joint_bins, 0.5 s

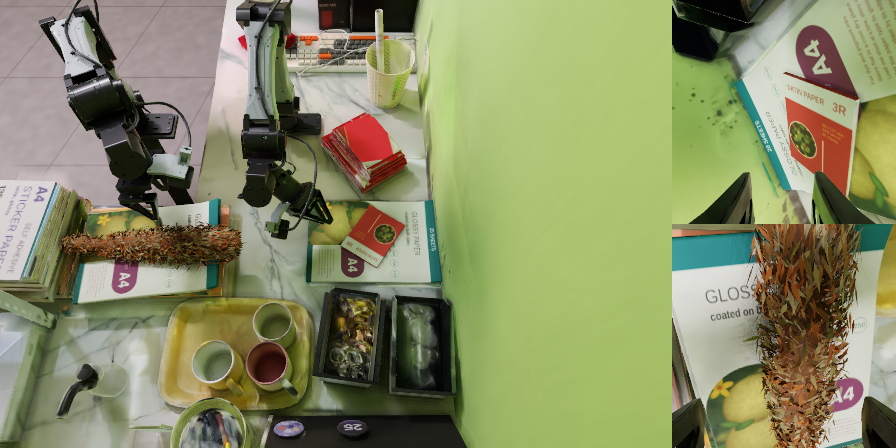R joints 28 112 119 -83 0 -63, 367 -14 218, 23 11 -97, 97 1 23, 79. L joints -2 93 58 -26 -47 47, 364 321 124, 36 72 -60, -40 -46 -79, 31. Camera 828 345 1014, -45 0 -89, 0 100 0

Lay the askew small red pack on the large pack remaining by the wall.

done
